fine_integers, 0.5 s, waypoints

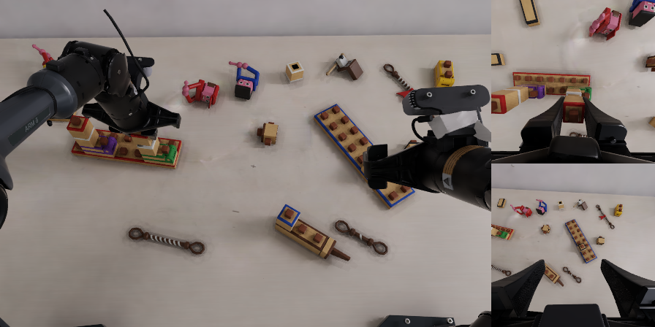R 242 -221 249, 59 4 -80, 7 -100 0, 100. L 383 190 108, 18 -3 -98, -15 -99 0, 31. Camera -4 8 698, 47 -1 -88, -2 -100 0
24208,-22075,24857,-29656,-1028,-9761,9960,38332,18956,10782,31059,-2396,2808,3107

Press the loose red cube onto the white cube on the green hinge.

24198,-22061,24856,-29642,-1026,-9762,9960,38395,19052,10119,31108,-2406,2832,0
